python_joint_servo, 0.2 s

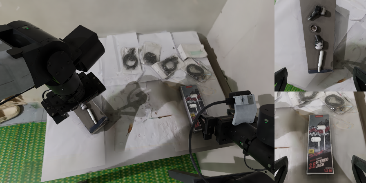R joints 11 31 21 -36 5 5, 212 -284 112, 70 5 -71, 6 -100 -1, 98. L joints -37 104 84 -69 -7 -73, 282 120 123, 9 8 -99, 59 -81 -1, 98. Camera 113 -10 529, 43 -9 -90, -10 -99 5
right.servo_j([0.185, 0.543, 0.367, -0.626, 0.086, 0.094])
right.gripper.move(0.098)
left.servo_j([-0.651, 1.808, 1.472, -1.209, -0.116, -1.283])
left.gripper.move(0.098)

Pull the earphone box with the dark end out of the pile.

finish()
